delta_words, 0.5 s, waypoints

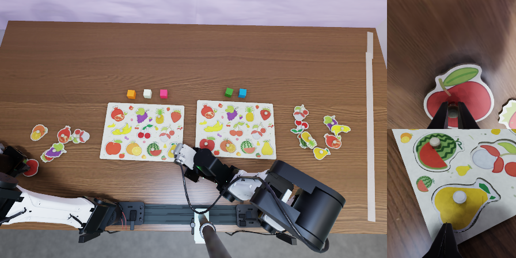R -37 776 125, -70 61 37, 46 -2 89, 0. L -566 770 90, 1 100 1, 56 -1 83, 11. Camera 795, 1 96 29, 100 -1 0

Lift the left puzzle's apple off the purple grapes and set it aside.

R right 10 down 15 near 8 tipnear 3 tipright 4 L left 3 down 4 near 5 tipaway 0 open 13
